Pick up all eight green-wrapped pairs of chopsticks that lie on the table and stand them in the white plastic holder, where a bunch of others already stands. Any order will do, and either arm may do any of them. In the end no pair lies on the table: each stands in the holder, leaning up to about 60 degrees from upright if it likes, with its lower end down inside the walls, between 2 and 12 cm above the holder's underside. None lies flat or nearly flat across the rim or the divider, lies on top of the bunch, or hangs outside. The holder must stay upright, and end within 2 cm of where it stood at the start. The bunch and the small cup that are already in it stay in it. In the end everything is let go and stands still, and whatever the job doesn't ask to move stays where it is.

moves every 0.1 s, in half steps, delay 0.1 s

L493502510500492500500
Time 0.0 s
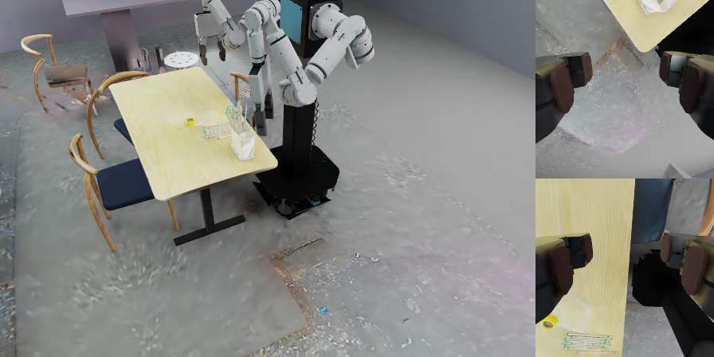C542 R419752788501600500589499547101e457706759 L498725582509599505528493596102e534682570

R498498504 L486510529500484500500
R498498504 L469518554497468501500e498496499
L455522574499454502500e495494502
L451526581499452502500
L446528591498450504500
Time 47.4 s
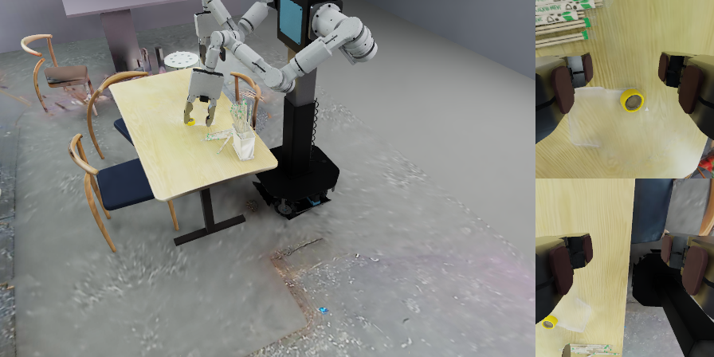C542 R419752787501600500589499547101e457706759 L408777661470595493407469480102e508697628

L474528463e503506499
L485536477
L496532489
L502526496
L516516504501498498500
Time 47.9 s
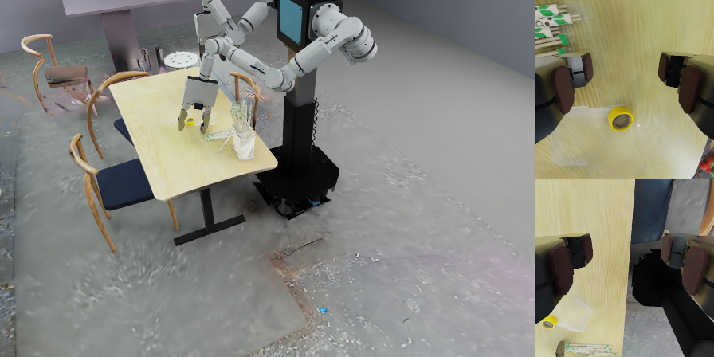C542 R419752787501600500589499547101e457706759 L403783655470595493407469480102e508697627

L526506506502496496500
L540504513502492496500
L552504517501490494500e514530516
L559506520502490492500
L562506524504488493500
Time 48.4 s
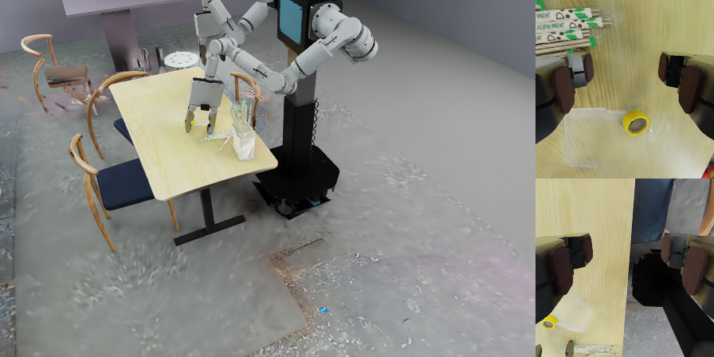C542 R419752787501600500589499547101e457706759 L412785656474596491407473474102e511702628

L558506522503488495500
L559506520503488495500
L548506515503492495500e518532527
L534504512502496496500e516526530
L519502512
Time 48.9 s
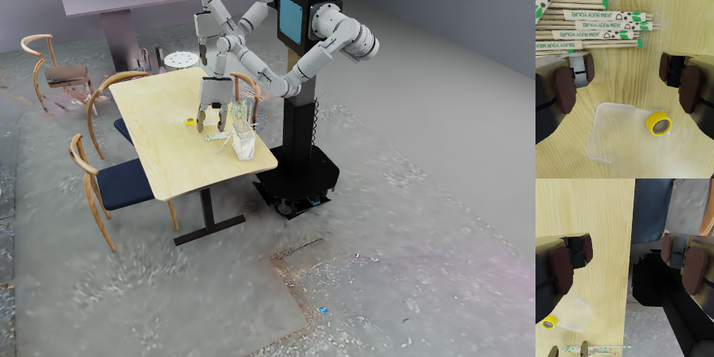C542 R419752787501600500589499547101e457706759 L426786660480597491409478464101e514709632

L504500504
L500480500
L500462500
L523438516510502498500
L547422532520504496500
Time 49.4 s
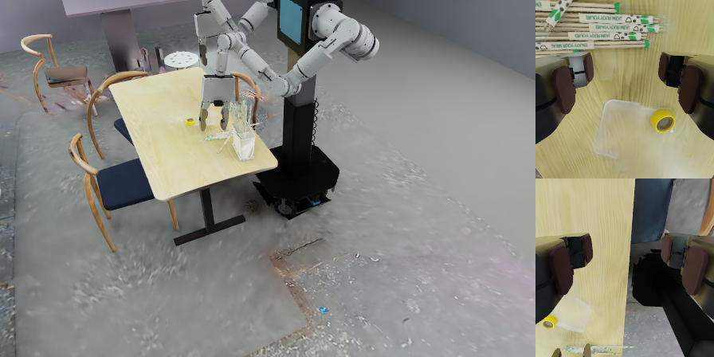C542 R419752787501600500589499547101e457706759 L430782662482598493409480464102e515710634

L567420540529510495500
L582422543535516493500
L587422536537522494500
L587422532537526494500
L588426526540528495500e516506441
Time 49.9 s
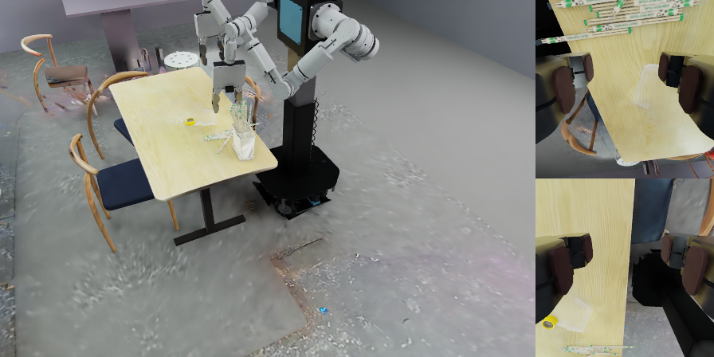C542 R419752787501600500589499547101e457706759 L450760673489597523403495474102e517712629

L588428521541532498500e521508426
L589434506540534504500
L585434509545536509500
L584442501547536514500e557536434
L583450499548536519500e570544430
